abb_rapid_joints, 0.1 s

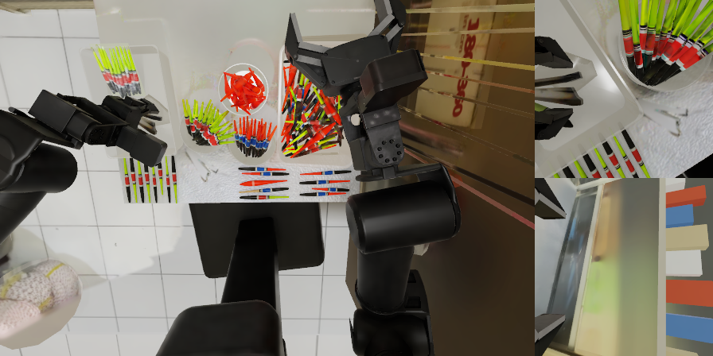R joints 18 -8 -3 -136 -9 38 4, 461 -221 279, 96 15 -24, 15 -99 0, 107. L joints -31 46 -64 -102 -32 12 -73, 331 153 38, -10 -14 -98, -81 59 0, 52. Camera 344 -122 699, -26 4 -96, -13 -99 0
T_ROB_R: MoveAbsJ [17.8,-8.0,-2.7,-136.5,-9.2,37.9,4.2], vmax, fine, tool0;
T_ROB_R: g_MoveTo 106.6;
T_ROB_L: MoveAbsJ [-30.5,45.9,-63.5,-101.6,-32.0,12.0,-73.4], vmax, fine, tool0;
T_ROB_L: g_MoveTo 51.8;

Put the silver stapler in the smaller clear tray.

T_ROB_L: MoveAbsJ [-30.6,45.7,-63.6,-101.4,-32.0,12.0,-73.5], vmax, fine, tool0;
T_ROB_L: g_MoveTo 54.8;
